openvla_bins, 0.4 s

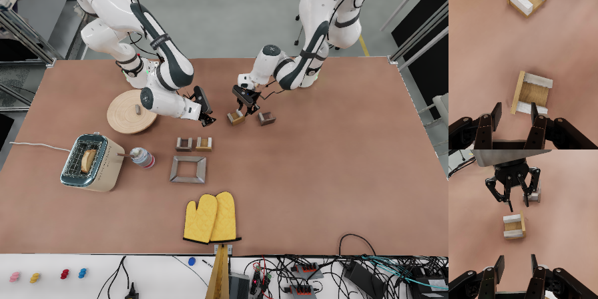R -61 -164 870, 56 2 83, 38 88 -28, 44. L 105 -207 971, -23 50 83, -66 -71 24, 48. Camera 931, -1 -35 -94

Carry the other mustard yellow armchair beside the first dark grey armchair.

157 120 150 125 130 116 126 133 128 128 123 135 154 136
